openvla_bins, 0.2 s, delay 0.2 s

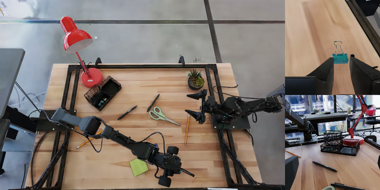R 230 42 901, -97 -21 8, 22 -85 47, 80. L 178 380 899, 72 54 44, -33 82 -47, 14. Camera 1026, 1 -42 -91

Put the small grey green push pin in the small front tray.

128 128 129 128 129 128 255 123 124 129 132 127 130 0
